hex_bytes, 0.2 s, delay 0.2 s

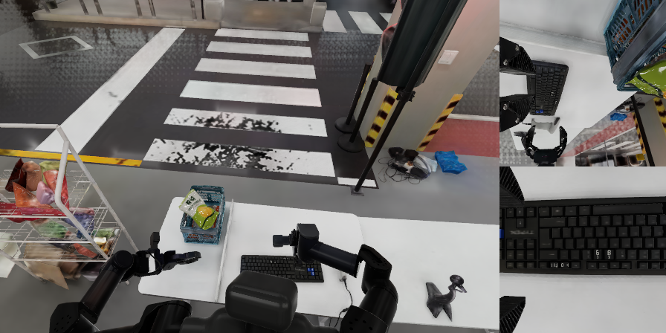R 248 1227 541, 0 100 4, 1 -4 100, 97. L -229 1119 491, 79 51 34, 52 -85 6, 24. Camera 1332, 1 72 69, 100 -2 0

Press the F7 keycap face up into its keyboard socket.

69A7AB7998007F880C006800800800800800800C2A
